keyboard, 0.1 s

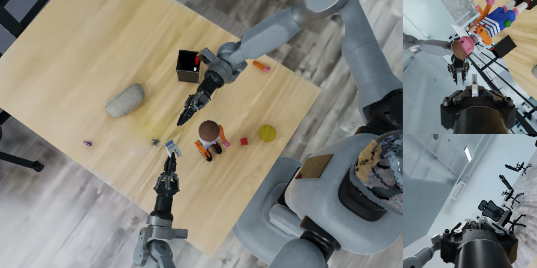R -76 1000 266, -55 -19 -82, -50 85 14, 18. L -104 1043 171, 14 5 99, -61 79 5, 13. Camera 1356, -1 97 22, 100 1 0

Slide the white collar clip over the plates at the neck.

L> d1 r5 w3 i1 l1 x13
